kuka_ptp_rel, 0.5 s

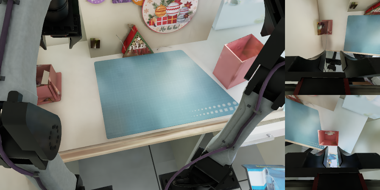R joints -49 113 122 -84 -31 -62, 309 -434 231, 54 17 -82, 30 -95 0, 33. L joints -15 96 115 -86 -16 -10, 319 127 283, 43 17 -89, 1 -98 -18, 51. Camera -120 28 706, 52 -13 -85, -21 -98 2

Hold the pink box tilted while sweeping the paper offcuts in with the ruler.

R: GRIP(34.5)
L: PTP_REL {A1 0.00, A2 0.02, A3 0.01, A4 -0.47, A5 -0.20, A6 -0.20}
L: GRIP(51.8)
